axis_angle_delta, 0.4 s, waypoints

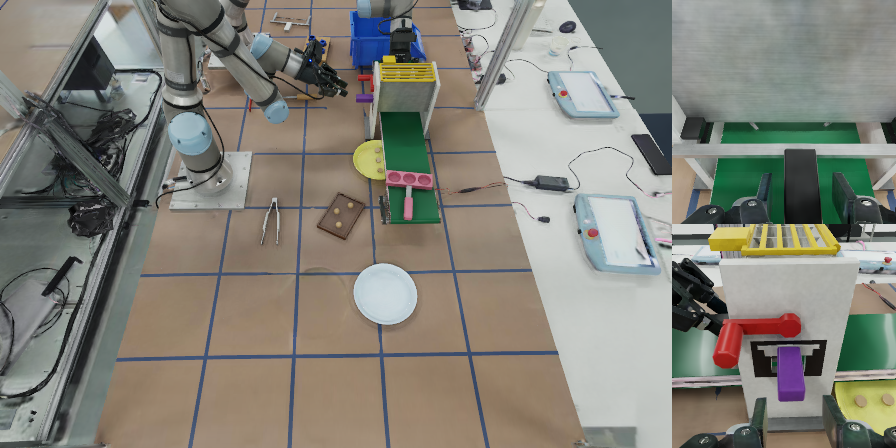R 461 -123 187, 86 -2 -50, -2 -100 0, 42. L 667 -28 124, -1 -71 -71, -100 2 0, 46. Camera 427 -1124 998, 0 50 -87, 100 -1 -1

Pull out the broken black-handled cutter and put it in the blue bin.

right position: 0.0 0.0 0.0; rotation: -0.64 0.00 0.77 0.9; gripper: 4.2
left position: 0.1 0.0 0.1; rotation: -0.78 0.58 0.25 0.2; gripper: 0.0
